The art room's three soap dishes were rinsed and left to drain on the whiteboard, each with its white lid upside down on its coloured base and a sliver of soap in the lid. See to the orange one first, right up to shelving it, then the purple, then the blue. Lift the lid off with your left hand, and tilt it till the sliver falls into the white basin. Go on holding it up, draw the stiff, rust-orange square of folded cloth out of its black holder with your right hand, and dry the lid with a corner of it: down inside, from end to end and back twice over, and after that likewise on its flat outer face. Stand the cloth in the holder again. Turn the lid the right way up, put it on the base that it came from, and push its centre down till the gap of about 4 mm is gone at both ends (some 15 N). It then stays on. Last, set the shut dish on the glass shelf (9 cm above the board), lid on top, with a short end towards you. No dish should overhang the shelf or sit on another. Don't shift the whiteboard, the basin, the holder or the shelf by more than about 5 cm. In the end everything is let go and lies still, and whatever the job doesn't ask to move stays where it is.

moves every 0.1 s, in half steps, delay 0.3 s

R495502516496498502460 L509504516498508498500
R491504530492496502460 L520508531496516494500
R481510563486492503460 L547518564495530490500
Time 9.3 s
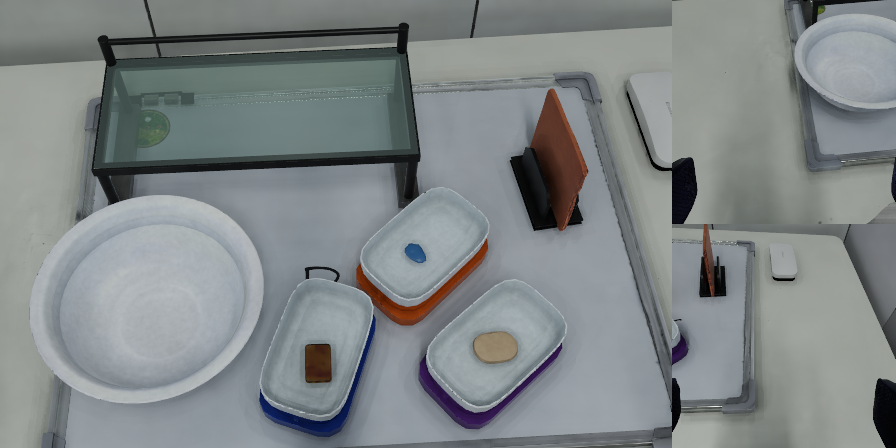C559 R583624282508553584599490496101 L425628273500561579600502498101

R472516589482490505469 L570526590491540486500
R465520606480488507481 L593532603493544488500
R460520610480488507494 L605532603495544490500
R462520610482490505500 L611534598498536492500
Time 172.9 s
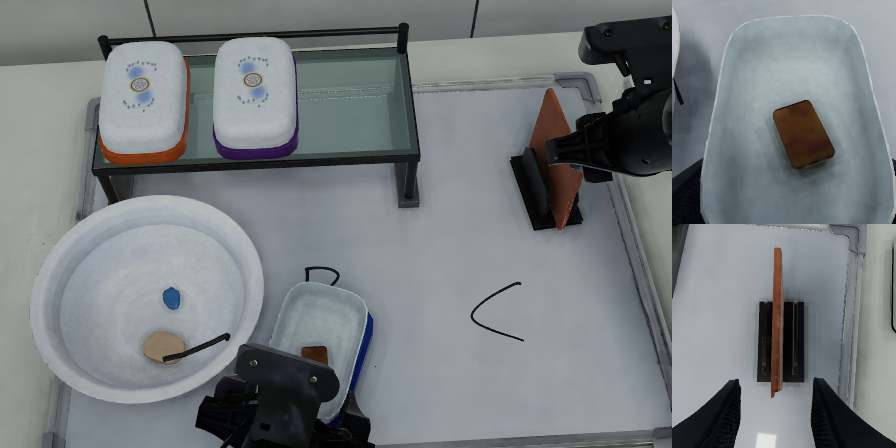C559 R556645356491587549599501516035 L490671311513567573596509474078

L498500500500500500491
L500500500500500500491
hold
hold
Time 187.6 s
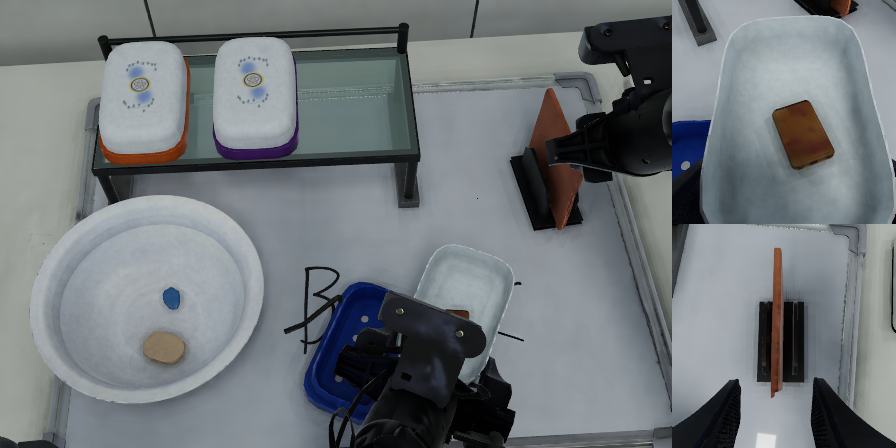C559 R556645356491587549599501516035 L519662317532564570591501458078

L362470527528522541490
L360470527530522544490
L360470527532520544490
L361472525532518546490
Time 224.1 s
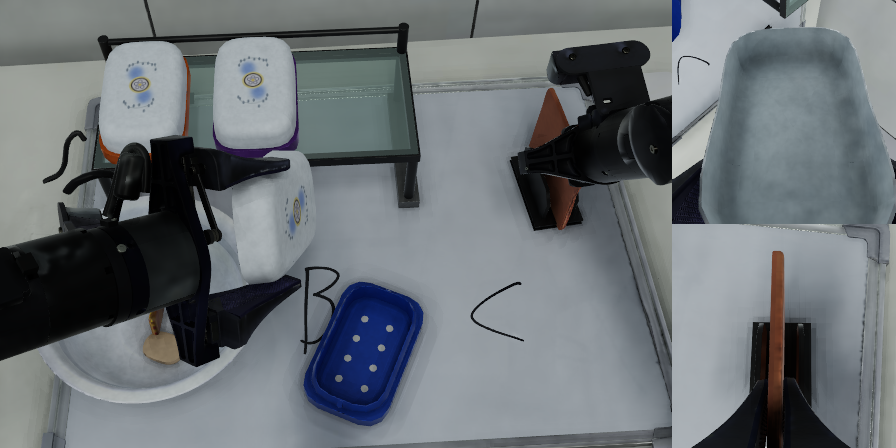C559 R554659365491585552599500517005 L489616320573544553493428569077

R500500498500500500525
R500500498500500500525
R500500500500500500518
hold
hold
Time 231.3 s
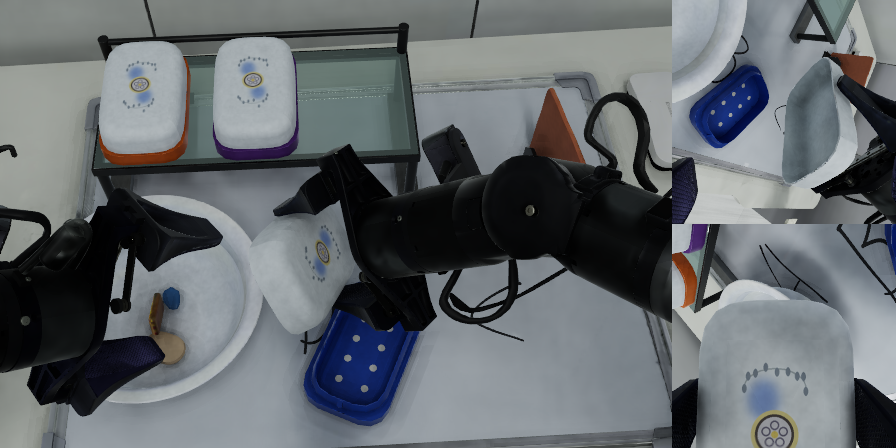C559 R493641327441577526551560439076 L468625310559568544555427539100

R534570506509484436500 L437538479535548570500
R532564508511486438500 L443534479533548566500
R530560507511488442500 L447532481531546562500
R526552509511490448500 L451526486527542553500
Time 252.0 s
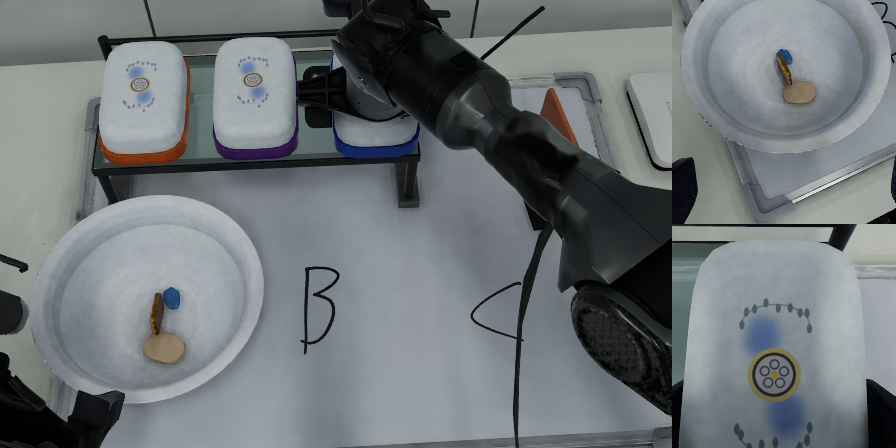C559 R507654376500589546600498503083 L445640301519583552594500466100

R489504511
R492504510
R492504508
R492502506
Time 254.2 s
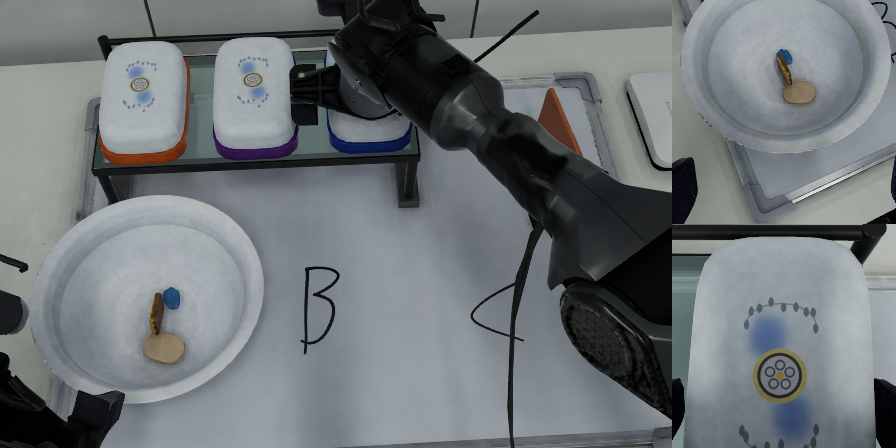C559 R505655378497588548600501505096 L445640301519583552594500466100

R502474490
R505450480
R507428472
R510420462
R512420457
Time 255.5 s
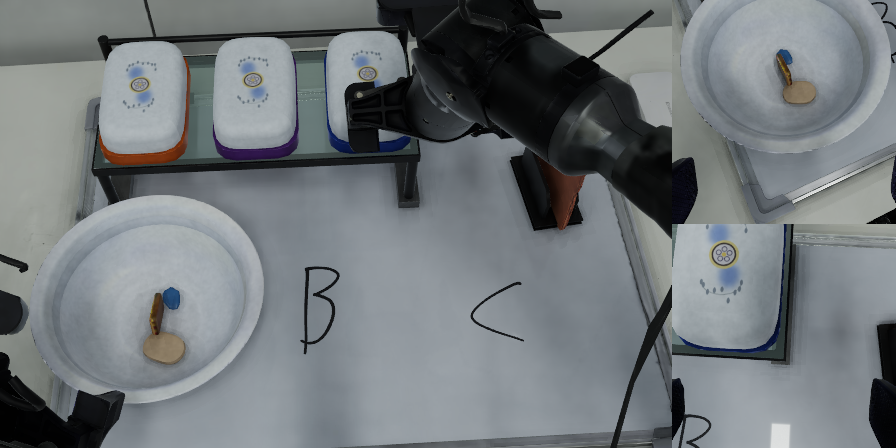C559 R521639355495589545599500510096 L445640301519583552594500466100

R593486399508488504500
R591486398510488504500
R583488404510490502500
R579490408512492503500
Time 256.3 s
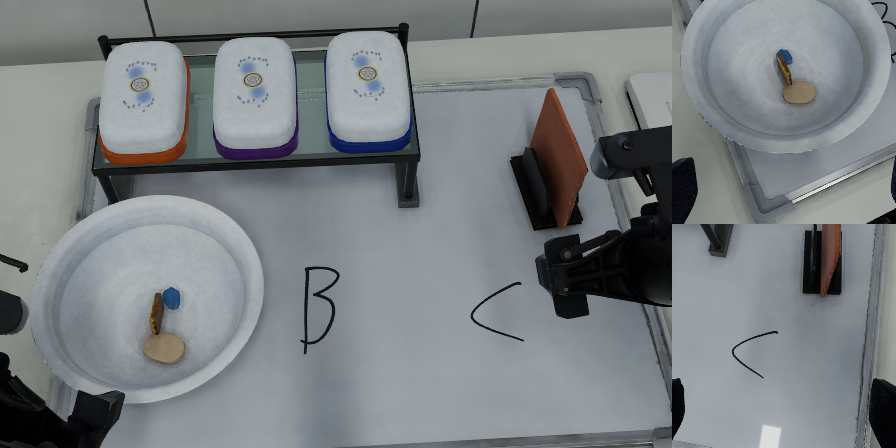C559 R553635320488585551598502521096 L445640301519583552594500466100

R530500459
R521500471
R511500483
R504500490
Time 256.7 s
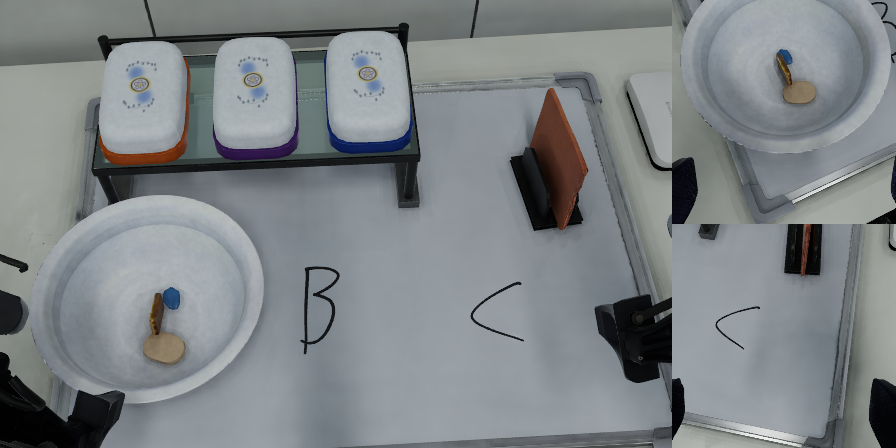C559 R560634312487582556597501523096 L445640301519583552594500466100

R502502494
R500502496
R500502496
hold
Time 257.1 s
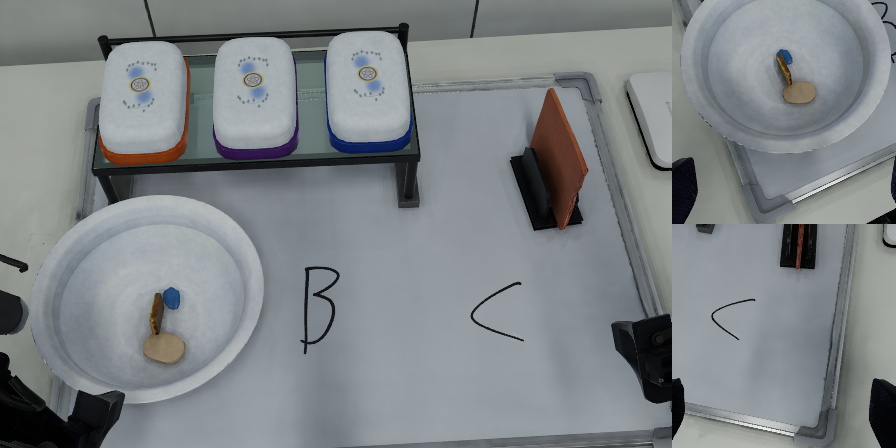C559 R561634310486582556597500523096 L445640301519583552594500466100

hold
hold
hold
hold
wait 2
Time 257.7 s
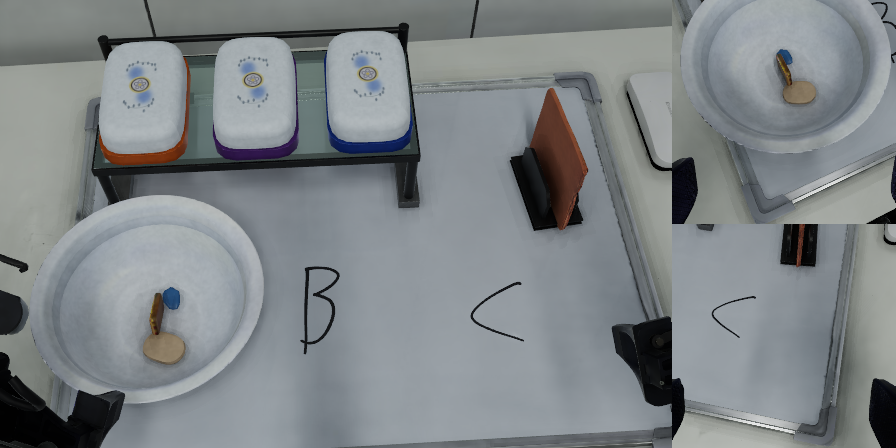C559 R561634310486582555597500523096 L445640301519583552594500466100

hold
hold
hold
hold
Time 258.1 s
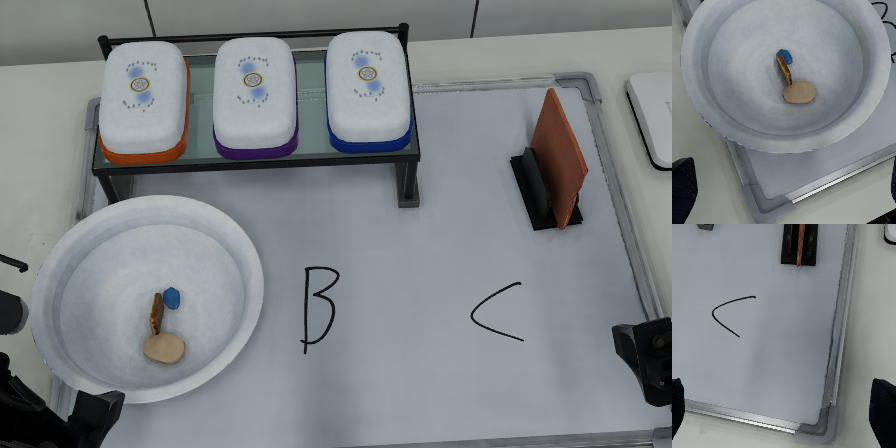C559 R561634310486582555597500523096 L445640301519583552594500466100

hold
hold
hold
hold
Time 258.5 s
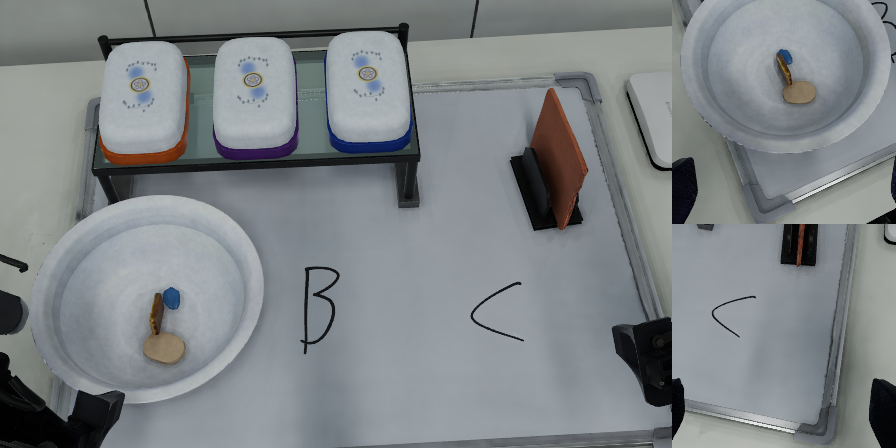C559 R561634310486582555597500523096 L445640301519583552594500466100

hold
hold
hold
hold
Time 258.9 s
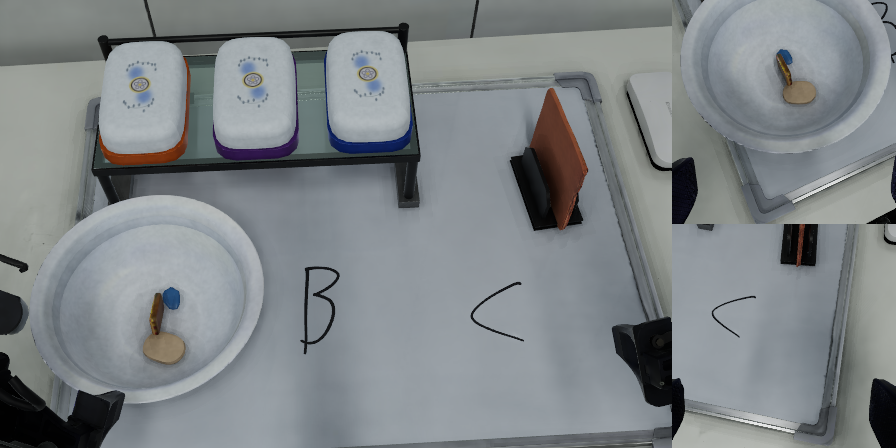C559 R561634310486582555597500523096 L445640301519583552594500466100

done
